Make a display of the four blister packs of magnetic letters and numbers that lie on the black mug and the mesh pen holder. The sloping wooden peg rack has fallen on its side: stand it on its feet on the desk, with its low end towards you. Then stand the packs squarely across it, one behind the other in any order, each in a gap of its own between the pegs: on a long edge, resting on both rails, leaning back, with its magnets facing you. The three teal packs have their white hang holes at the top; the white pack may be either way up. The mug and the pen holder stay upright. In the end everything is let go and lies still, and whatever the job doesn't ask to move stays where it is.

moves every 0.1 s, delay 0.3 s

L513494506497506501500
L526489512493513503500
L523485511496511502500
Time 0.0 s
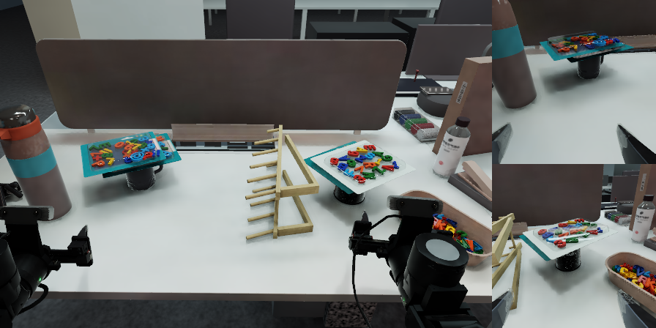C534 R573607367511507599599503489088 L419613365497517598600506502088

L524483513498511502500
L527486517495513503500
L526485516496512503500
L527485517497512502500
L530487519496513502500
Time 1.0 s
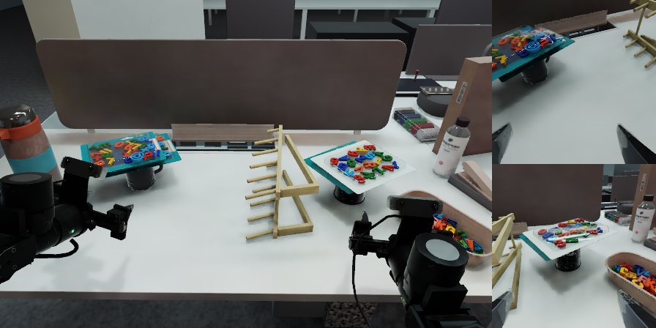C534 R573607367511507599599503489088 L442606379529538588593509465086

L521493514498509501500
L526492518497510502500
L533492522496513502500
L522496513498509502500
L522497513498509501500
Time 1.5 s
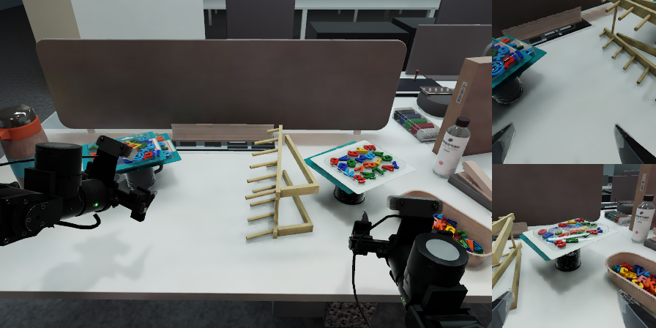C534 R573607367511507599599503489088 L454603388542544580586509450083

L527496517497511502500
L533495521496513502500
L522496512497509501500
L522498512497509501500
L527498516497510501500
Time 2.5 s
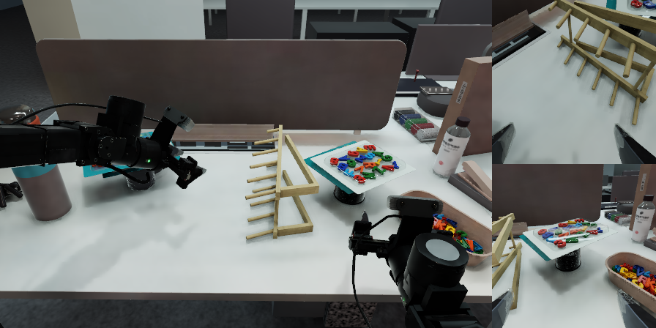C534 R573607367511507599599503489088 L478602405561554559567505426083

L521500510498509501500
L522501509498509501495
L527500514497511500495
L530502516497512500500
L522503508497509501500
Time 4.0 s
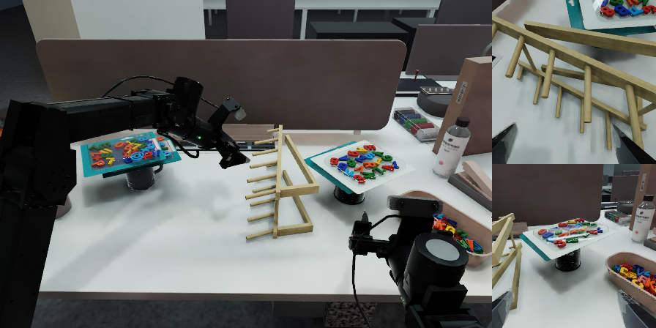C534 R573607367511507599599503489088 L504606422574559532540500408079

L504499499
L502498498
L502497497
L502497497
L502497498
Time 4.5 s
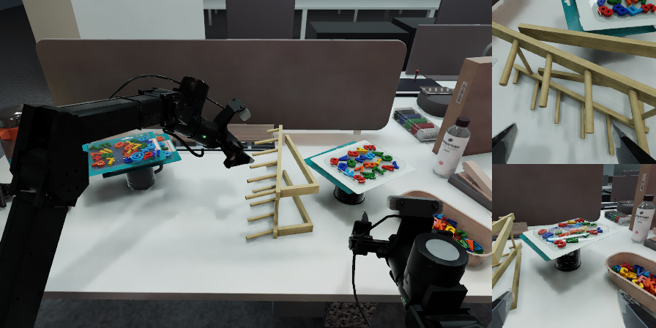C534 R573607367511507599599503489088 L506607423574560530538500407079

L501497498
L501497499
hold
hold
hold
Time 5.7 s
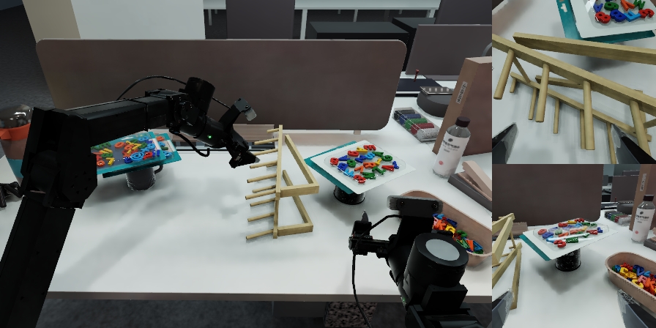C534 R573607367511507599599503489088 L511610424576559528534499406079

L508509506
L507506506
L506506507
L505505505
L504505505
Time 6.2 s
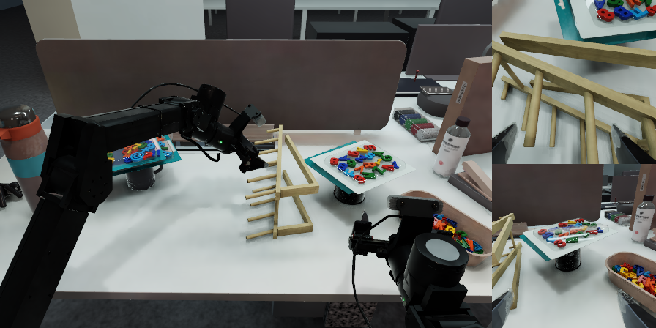C534 R573607367511507599599503489088 L515613426576559528535500406079

L504504505
L503504505
L502504504
L501503504
L500501503501499500460
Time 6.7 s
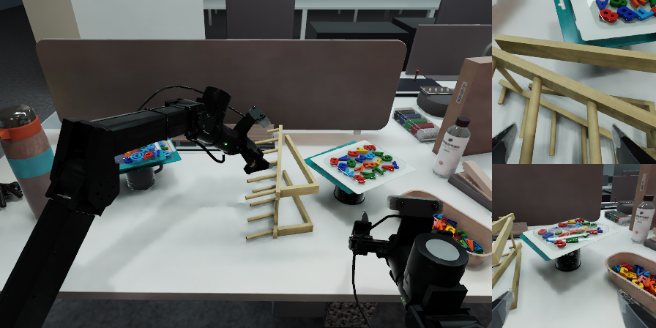C534 R573607367511507599599503489088 L518615427576559528535500406079

L499500502501499500460
L498500502501499500474
L499501502500499500479
L499501502500499500479
L499501502500499500479
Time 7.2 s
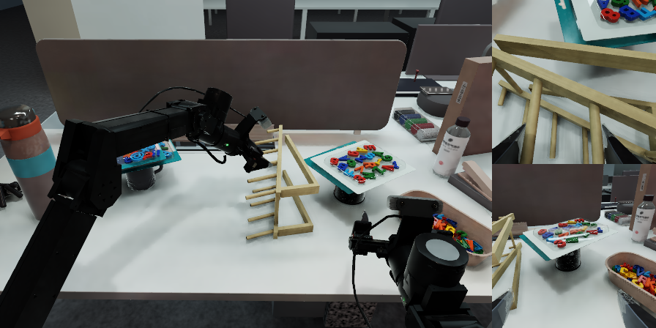C534 R573607367511507599599503489088 L518615428576559528535500406061

L499501502
hold
L499488498
L499475495
L492460489498496500490
L488447484496494498490
L485449485492490496490
L484461488489488496490
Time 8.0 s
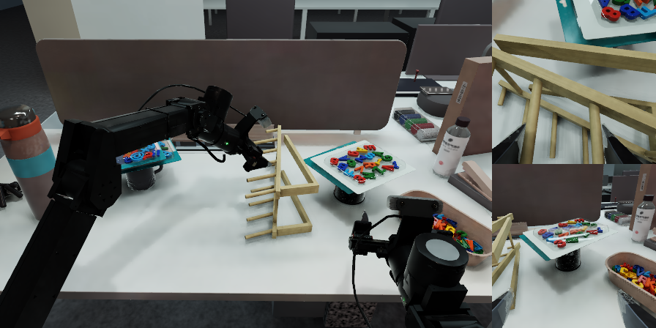C534 R573607367511507599599503489088 L516613426573562528537498407061

L483477490485486497490
L482483491484485497490
L484482492485485496490
L486479492486485495490
L488480491486485495490
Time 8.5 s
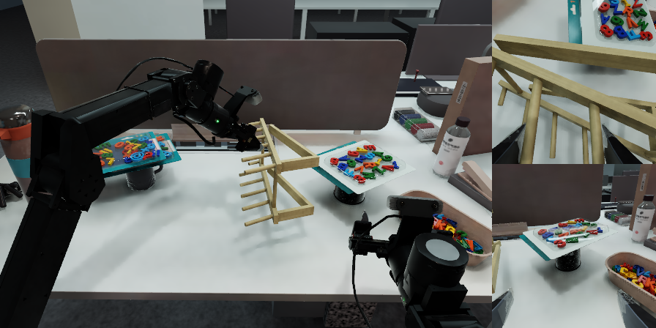C534 R573607367511507599599503489088 L509600421567567530555482418061

L489481490485485495490
L490480490485485494490
L491480489485485494490
L492481489486485494490
L492482489486485494490
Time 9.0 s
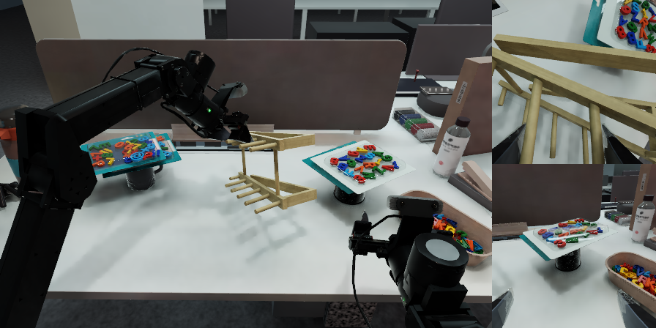C534 R573607367511507599599503489088 L502596417562573529571463441061

L491482489486484494490
L491483489485484494490
L491483489486484495490
L491485489486484495490
L490488488485484495490
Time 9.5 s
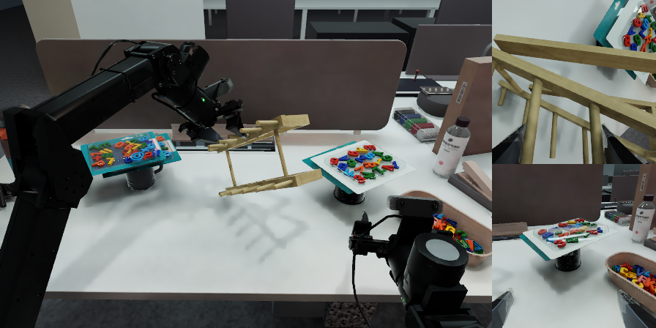C534 R573607367511507599599503489088 L498593413558577527581449471061

L490488489485484495490
L490488489485485495490
L491490489485485495490
L491496489484485495490
L492498490484485495490
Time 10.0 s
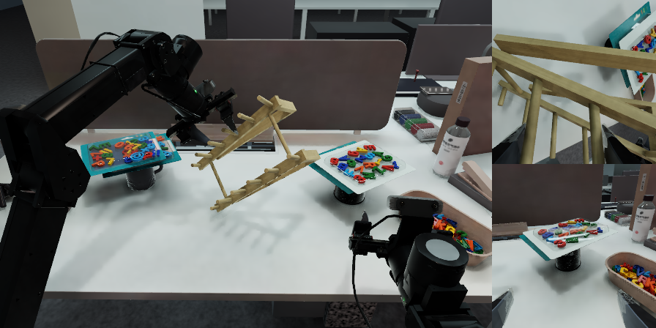C534 R573607367511507599599503489088 L493590409554581523583444504061

L493498490484485494490
L494498489484485494490
L494499490484485494490
L494499490484486495490
L495500490484486495490
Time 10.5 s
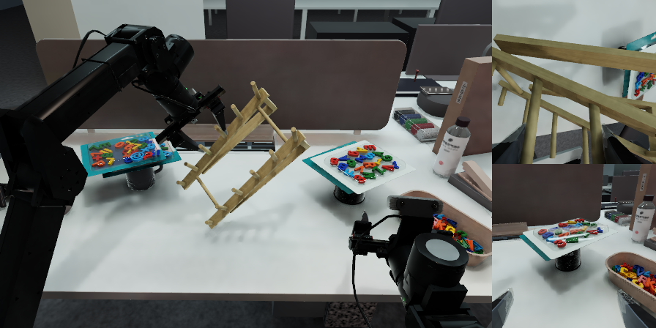C534 R573607367511507599599503489088 L488592406551584517576447538061

L496502490483486495490
L496505491482485495490
L496507491482485495490
L496509491482485495490
L497508491482486495490
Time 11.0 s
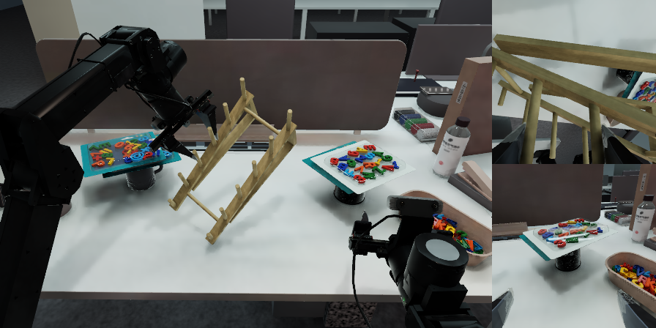C534 R573607367511507599599503489088 L483594403550586509562457566061

L497505492483486495490
L497505492483486495490
L495508492482485496490
L494508492481485496490
L493507493481485495490
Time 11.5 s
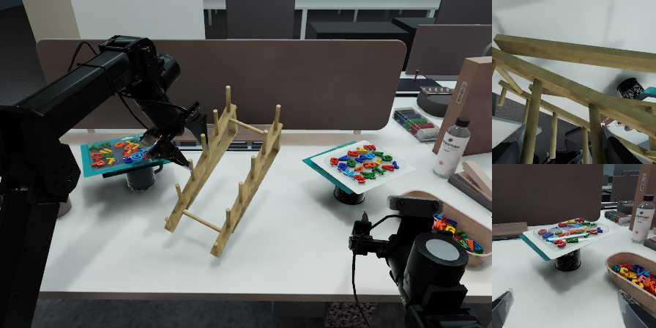C534 R573607367511507599599503489088 L480600401550586500543475587061

L493507493481485495490
L492509493482485495490
L492510493482485495490
L496510495486489496490
L500507497491493495490
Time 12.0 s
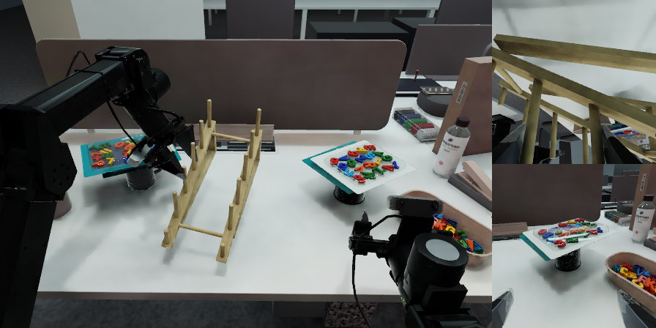C534 R573607367511507599599503489088 L474606399552585491520498598061

L503506497494496495490
L504505496495497495490
L504502497496498495490
L503500497497498496490
L503500496497498495490
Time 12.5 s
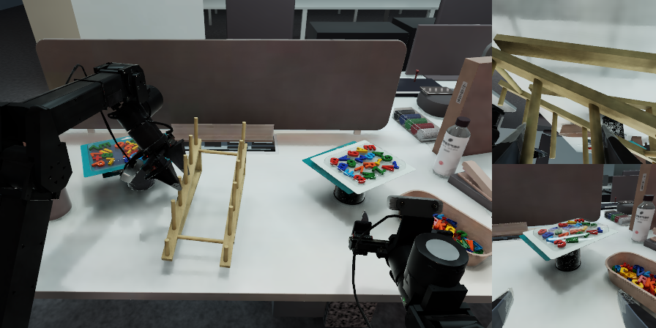C534 R573607367511507599599503489088 L472613399554583487508511599061

L503501496496498496490
L503497496497498495490
L504494497498498495490
L504493496498499496490
L505490496498500496490
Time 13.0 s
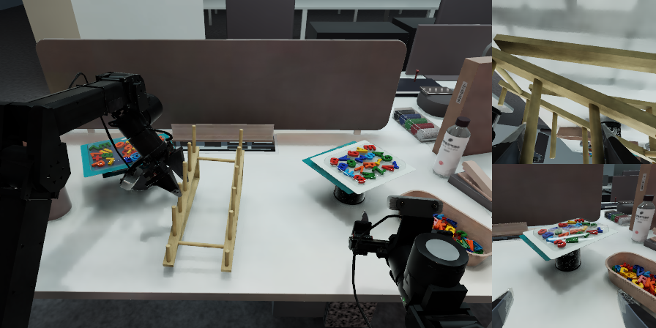C534 R573607367511507599599503489088 L471617399554583486505514599061

L505490496498500496490
L505491495498500496490
L504495496499500497490
L502496498
L501497499
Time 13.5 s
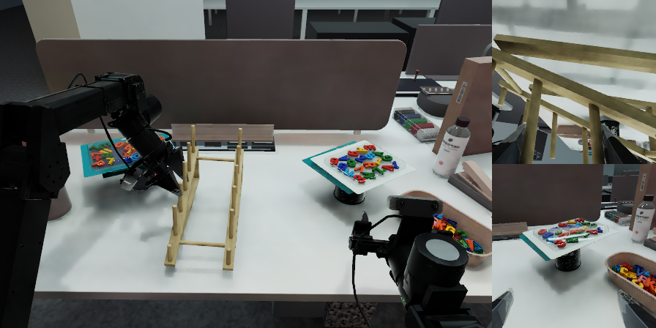C534 R573607367511507599599503489088 L471616399556581485504515599061

hold
hold
hold
hold
hold
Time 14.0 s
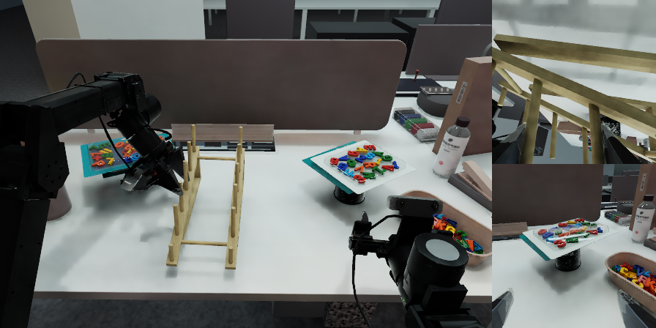C534 R573607367511507599599503489088 L472614398557581485504515599061

hold
L499509500
L499516500
L498518502
L498512503
L499510503
L500509502
L500509502
L500508502
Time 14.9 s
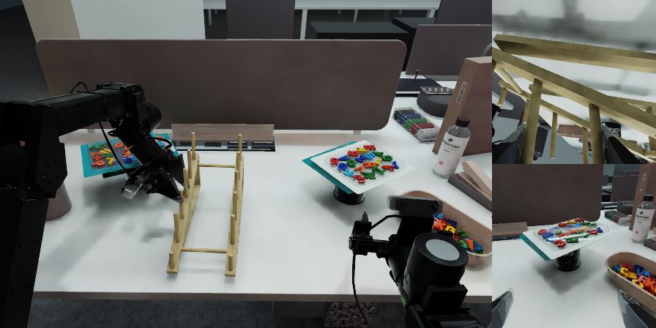C534 R573607367511507599599503489088 L471620397558580485504516599061

L500506502
L499506502
L499508501
L500506501500500500520
L500503502500501500520
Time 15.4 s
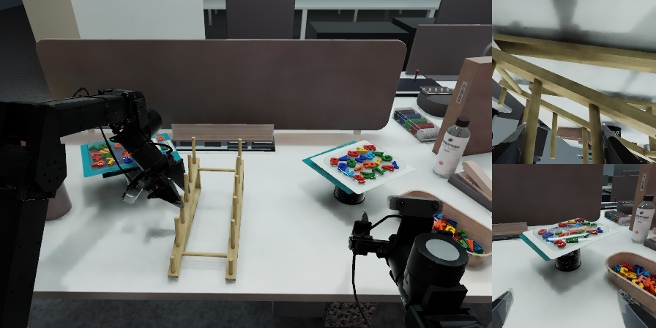C534 R573607367511507599599503489088 L471623398558580485504516599061

L498503502501501501515
L495507501500500504500
L494509500499500504500
L494509501500500504500
L495508500500500504500
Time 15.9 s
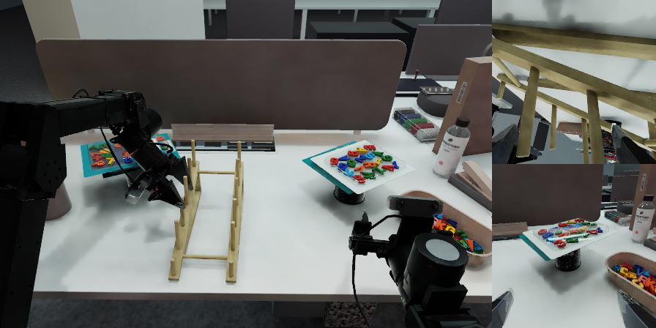C534 R573607367511507599599503489088 L473623398561578485505515599079

L496507500500500503500
L498504501
L499502501
hold
hold
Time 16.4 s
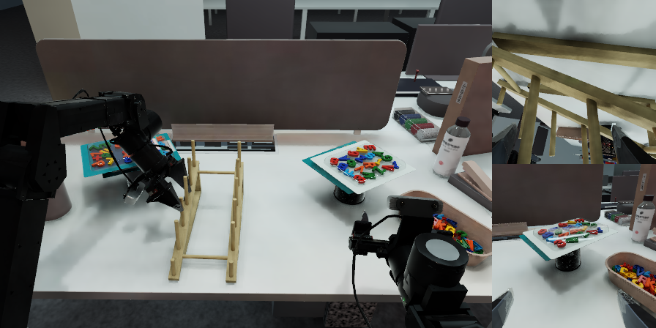C534 R573607367511507599599503489088 L471624398558580485504515599079

hold
R515495498498506500500 L492489502
R529490496497512500500 L484478504
R530488495497512500500 L482476503
R527494493498511500500 L483474500502500501500
R527500491499512500500 L485471498505499501500
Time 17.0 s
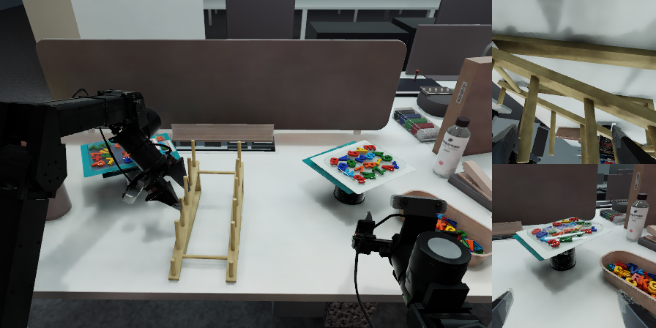C534 R579606367520509598598502480088 L469621400558580486504514599079

R525501491500512499500 L486469498507499501500
R528499489500514499500 L496470499513499501500
R533499486500518500500 L505475499516499502500
R526498489500514500500 L509482500513499502500
R524504487501513499500 L519487503513498501500
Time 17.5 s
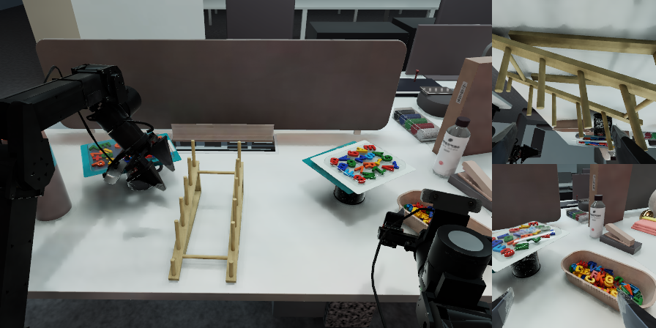C534 R592604363539511591592502461088 L462609400557582495502505600079

R527509485503514498500 L528492503515498502500
R523510487503512498500 L527492503514499501500
R511503494502506499500 L530491504514499500491
R503496498 L532495505514498501491
R501497500 L538494504515498501494
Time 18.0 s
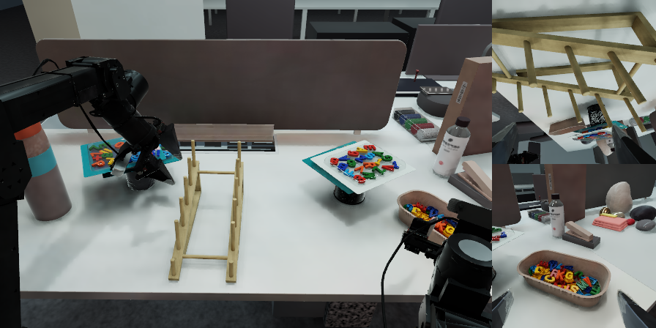C534 R605608356560510579580501439088 L472603399555583512504483598079

R500498500 L540493504516498500493
R500497500 L538493504517498499493
R500497500 L533494505516498499500
R500498500 L535493504517498499493
R500498500 L537493503518497499494
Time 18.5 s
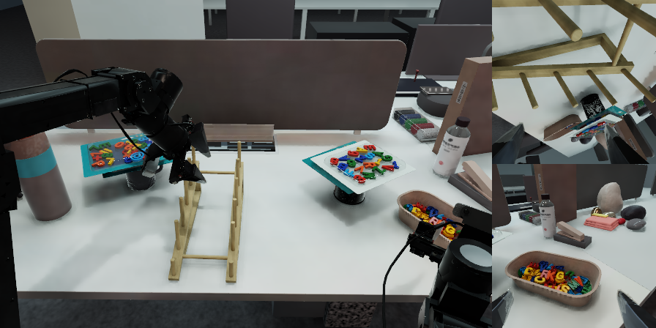C534 R605608356561509579579501439088 L488603399552580530504463593065

L532492503516497498500
L532491503516498497493
L534492503517498498493
L531492502516498498500
L533495500516498498493
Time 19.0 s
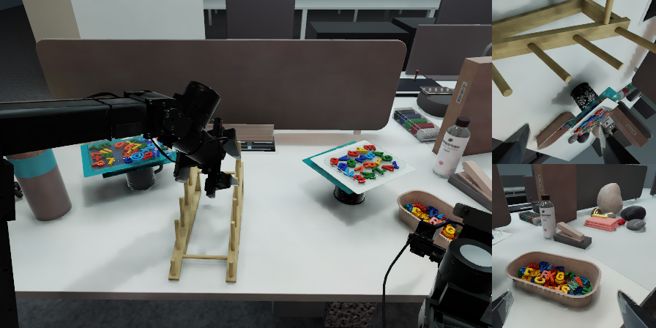C534 R605608356561509579579501439088 L504604399551572547504443582056

L534496501517497498493
L531496501515497498500
L533495499516498498493
L534494499518498498493
L530495499516498498500
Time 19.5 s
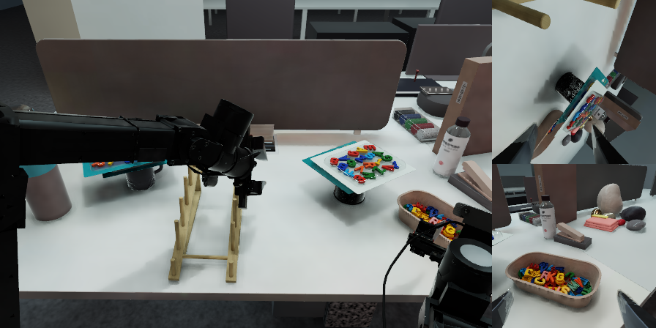C534 R605608356561508579579501439088 L520604397551559562504426567045

L531494497517499498493
L533493498519498498494
L528493498516498498500
L530492495516498498494
L533489496518498497494
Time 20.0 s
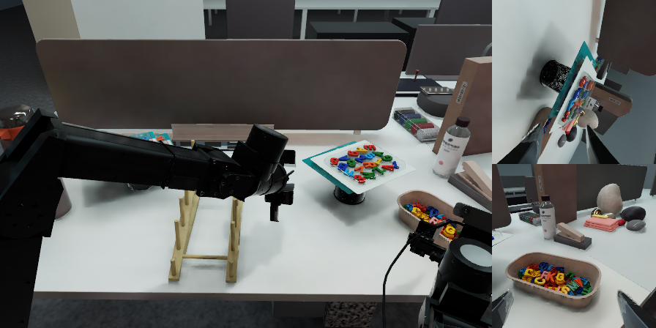C534 R605608356561508579579501439088 L534605395551542575503412547033

L527490496516498497500
L526491493515499497500
L525489495516498497500
L524490496515497497500
L516492496510499498500
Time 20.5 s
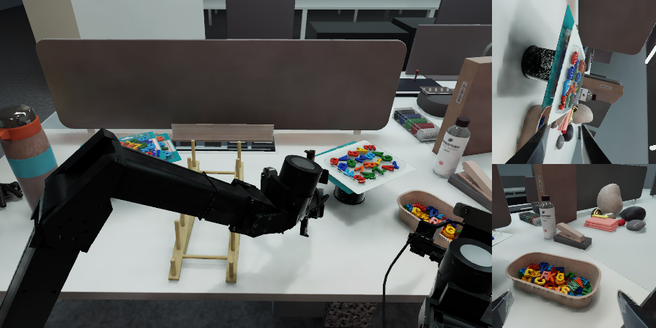C534 R605608356561508579579501439088 L548606392551525582503404527028

L512490496509499497500
L511489497509498497500
L511492497508498497500
L511493495507499498500
L509492497506499497500
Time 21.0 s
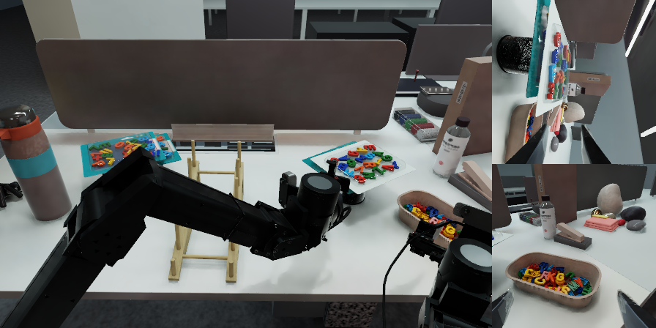C534 R605608356561508579579501439088 L557606391549511586502401511028

L507492498506499497500
L507493497506500498500
L508493496506500498500
L506492497505500498500
L503492498503499498500
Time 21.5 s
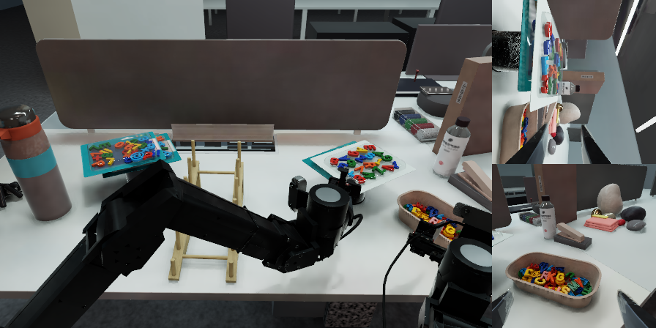C534 R605608356561508579579501439088 L561606389549503587502400503028

L501492499502499497500
L500493499501499497500
L500494499
L500494499
L500495499
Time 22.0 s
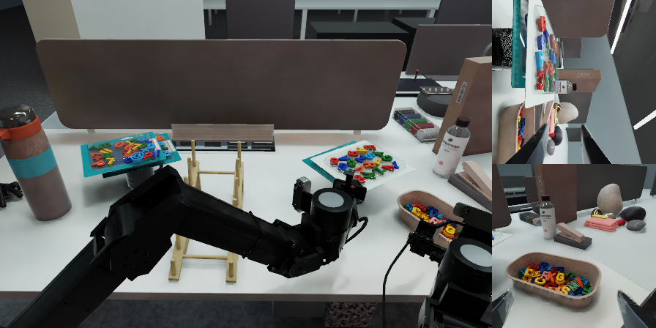C534 R605608356561508579579501439088 L562606389549501587501400501028

L500496499
L500497500
hold
hold
hold
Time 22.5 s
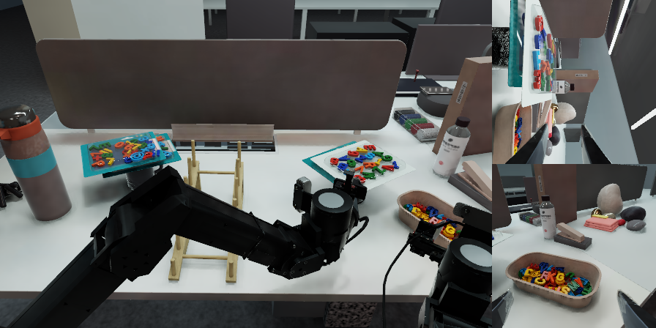C534 R605608356561508579579501439088 L563604388549500587500400500028

hold
L503513503
L507527506501500500500
L509537510
L510538511
L510518513
L510503514
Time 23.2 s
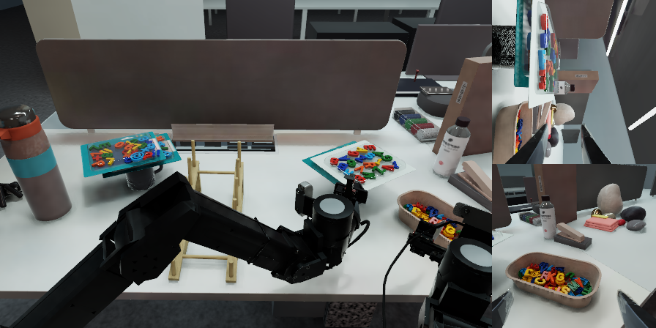C534 R605608356561508579579501439088 L565612390548499588499400500028

L510498514
L510503514
L509508513499502504500
L508508512499502504500
L507506509
